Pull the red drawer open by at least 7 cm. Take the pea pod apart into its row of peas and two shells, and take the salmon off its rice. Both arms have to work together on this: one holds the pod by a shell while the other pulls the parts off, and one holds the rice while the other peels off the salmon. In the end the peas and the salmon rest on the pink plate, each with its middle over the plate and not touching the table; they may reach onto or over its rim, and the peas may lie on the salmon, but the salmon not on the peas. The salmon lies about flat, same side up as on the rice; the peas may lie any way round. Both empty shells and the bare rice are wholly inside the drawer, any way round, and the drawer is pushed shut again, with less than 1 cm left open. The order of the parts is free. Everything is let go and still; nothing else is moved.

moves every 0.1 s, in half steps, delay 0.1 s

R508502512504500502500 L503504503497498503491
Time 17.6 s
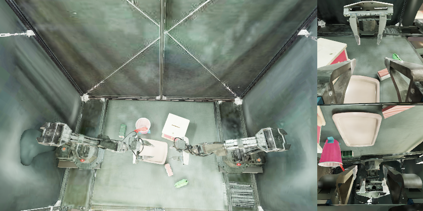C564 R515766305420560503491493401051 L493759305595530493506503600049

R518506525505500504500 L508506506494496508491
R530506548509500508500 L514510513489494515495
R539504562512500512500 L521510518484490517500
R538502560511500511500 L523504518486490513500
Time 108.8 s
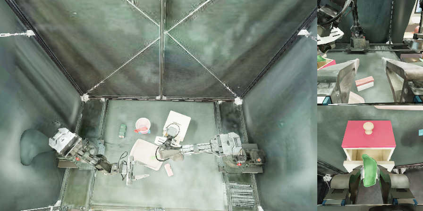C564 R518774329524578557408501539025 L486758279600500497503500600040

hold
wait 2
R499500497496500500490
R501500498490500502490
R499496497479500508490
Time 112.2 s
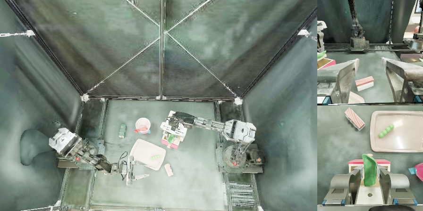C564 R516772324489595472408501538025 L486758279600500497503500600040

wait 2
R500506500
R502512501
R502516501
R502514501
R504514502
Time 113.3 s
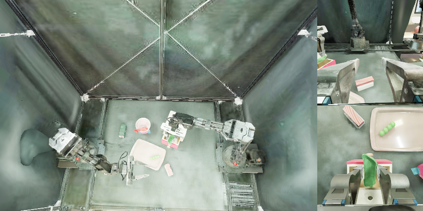C564 R517777325489595472408501538025 L486758279600500497503500600040

R502514501
R502512505
R505512509
R506512511
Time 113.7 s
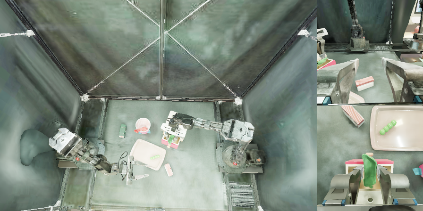C564 R517779326489595472408501538025 L486758279600500497503500600040

R508512512
R508514512
R505510509
R507510509
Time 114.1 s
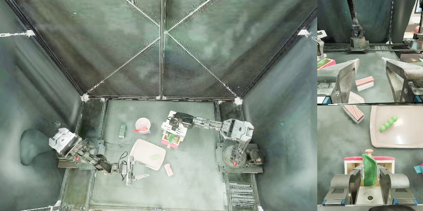C564 R518781328489595472408501538025 L486758279600500497503500600040

R507510509503498499490
R508510512
R507510514505498498490
R507512514505498498490
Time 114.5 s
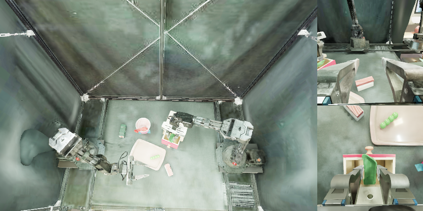C564 R519782329489596473408500538025 L486758279600500497503500600040

R506510511
R507512509511500496490
R508512512518500493490
R506514511522498490490
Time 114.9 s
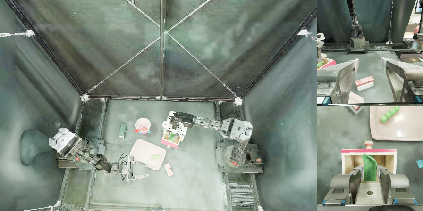C564 R520784333491597479408500540025 L486758279600500497503500600040

R503510503521496492490
R502512501524496491490
R500512500528498490490
R503514499526496490490
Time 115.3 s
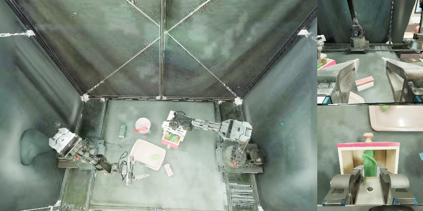C564 R521787335498600494408500540025 L486758279600500497503500600040

R501516498527496488490
R501516498530496487490
R501516498529496488490
R499512497521496492490
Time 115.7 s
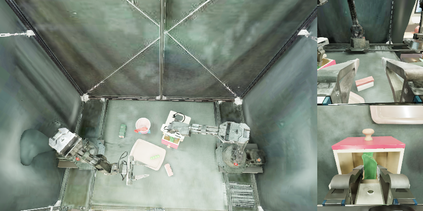C564 R521790335505599510408501540025 L486758279600500497503500600040

R499514497516496494490
R502516496511496496490
R500516496511496496490
R500514496511496496490
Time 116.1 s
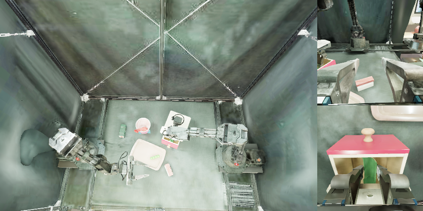C564 R521792335507598516408500540025 L486758279600500497503500600040

R501516494506496496490
R499516493
R500518496
R501514494
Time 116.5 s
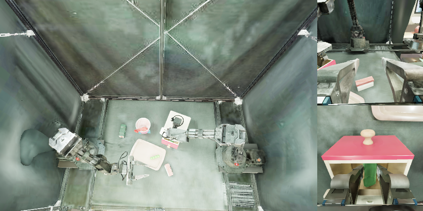C564 R521795335508598518408501539025 L486758279600500497503500600040

R501508494
R500502496
R502500496
R502500496
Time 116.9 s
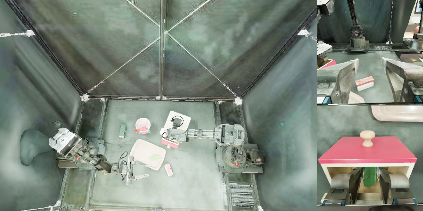C564 R521796335508598518408501539025 L486758279600500497503500600040

R502500496
hold
hold
hold
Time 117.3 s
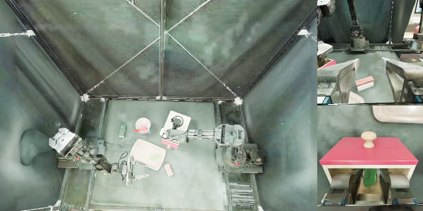C564 R521796335509598519407501538025 L486758279600500497503500600040

hold
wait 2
R500500500499500502514
R498498499499500502506
hold
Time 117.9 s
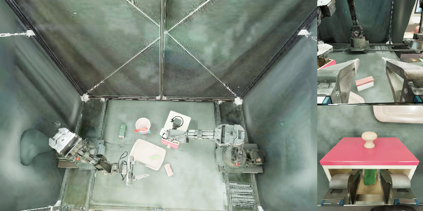C564 R521796335509598519407501538033 L486758279600500497503500600040

hold
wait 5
R500496500
R500494500
R498482499
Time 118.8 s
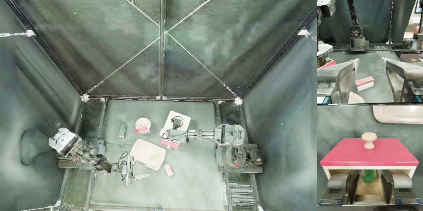C564 R521796334508598518408501538031 L486758279600500497503499600040

R498470495
R494442489
R488420482
R487418464506492501520
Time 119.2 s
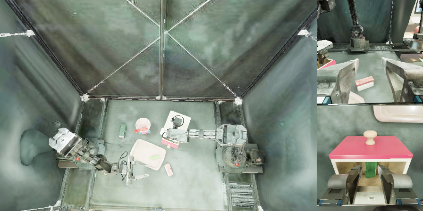C564 R521787333509598518408501538035 L486758279600500497503500600040

R487426449509486499520
R489454430513478499511
R492476423518476499500
R494492437515480500500
